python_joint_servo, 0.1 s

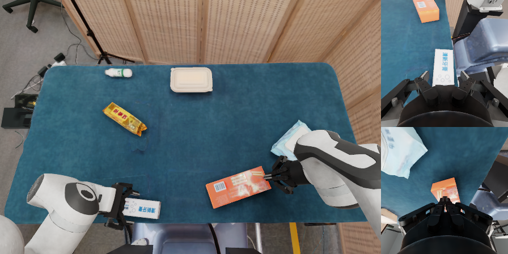R joints 13 1 -31 -154 43 135 -11, 356 -282 94, -1 50 -87, -100 -3 0, 1. L joints -28 -4 32 -171 -55 144 103, 239 193 53, -12 -53 -84, -99 6 10, 85. Camera 242 -20 848, 36 3 -93, 3 -100 -2
right.servo_j([0.233, 0.013, -0.545, -2.695, 0.747, 2.365, -0.187])
right.gripper.move(0.001)
left.servo_j([-0.486, -0.077, 0.563, -2.993, -0.954, 2.514, 1.792])
left.gripper.move(0.085)

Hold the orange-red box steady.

right.gripper.move(0.000)
left.servo_j([-0.520, 0.088, 0.550, -2.933, -1.122, 2.518, 1.952])
